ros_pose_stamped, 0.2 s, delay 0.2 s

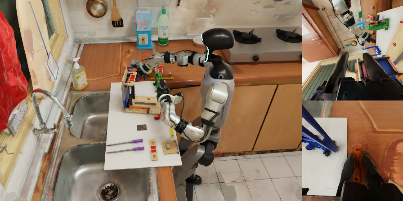R 462 -233 11, 70 11 -71, 16 -99 0, 13. L 262 15 165, 34 -94 2, 27 8 -96, 34. Camera 143 1033 919, 12 -76 -64, -99 -16 0
right_pose: {position: {x: 0.4615, y: -0.2328, z: 0.0109}, orientation: {x: -0.921, y: -0.074, z: -0.382, w: 0.031}}
right_gripper: {position: 0.0126}
left_pose: {position: {x: 0.2619, y: 0.0150, z: 0.1649}, orientation: {x: -0.025, y: 0.699, z: -0.680, w: 0.221}}
left_gripper: {position: 0.0340}

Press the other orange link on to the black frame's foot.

right_pose: {position: {x: 0.4612, y: -0.2321, z: 0.0221}, orientation: {x: -0.922, y: -0.077, z: -0.379, w: 0.028}}
right_gripper: {position: 0.0000}
left_pose: {position: {x: 0.2652, y: 0.0080, z: 0.1649}, orientation: {x: -0.022, y: 0.697, z: -0.682, w: 0.220}}
left_gripper: {position: 0.0346}
